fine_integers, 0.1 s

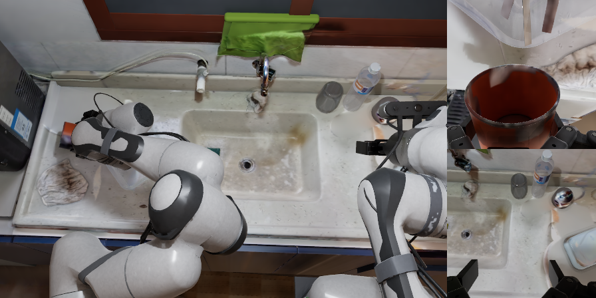R 345 -357 389, 45 -1 -89, 3 -100 2, 88. L 469 499 118, 7 78 -62, -100 2 -9, 86. Camera -14 -10 1171, 40 3 -92, 4 -100 -1
34540,-35711,38851,30407,531,7255,8806,46864,49860,11788,-16836,16357,7098,8604

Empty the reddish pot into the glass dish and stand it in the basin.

34540,-35713,38854,30407,531,7255,8810,47635,51336,12730,-16274,16426,7174,4533
